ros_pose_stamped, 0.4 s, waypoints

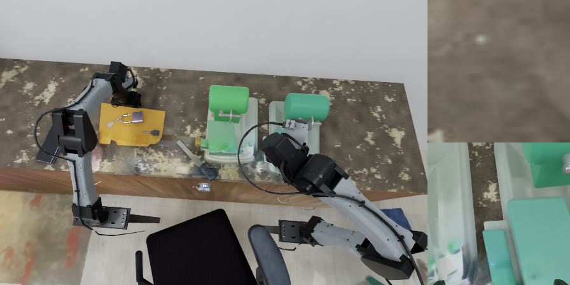R 257 -236 289, 69 -8 -72, -11 -99 0, 50. L 500 378 14, 16 -1 -99, -8 -100 0, 70. Camera 5 -41 950, 34 2 -94, 7 -100 0
right_pose: {position: {x: 0.2574, y: -0.2358, z: 0.2891}, orientation: {x: 0.926, y: -0.051, z: 0.374, w: 0.020}}
right_gripper: {position: 0.0499}
left_pose: {position: {x: 0.5000, y: 0.3777, z: 0.0137}, orientation: {x: 0.996, y: -0.038, z: 0.079, w: 0.003}}
left_gripper: {position: 0.0703}

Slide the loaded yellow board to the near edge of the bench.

right_pose: {position: {x: 0.2269, y: -0.1801, z: 0.2914}, orientation: {x: 0.907, y: -0.097, z: 0.403, w: -0.066}}
right_gripper: {position: 0.0501}
left_pose: {position: {x: 0.4534, y: 0.3796, z: 0.0128}, orientation: {x: 0.998, y: -0.043, z: 0.056, w: 0.001}}
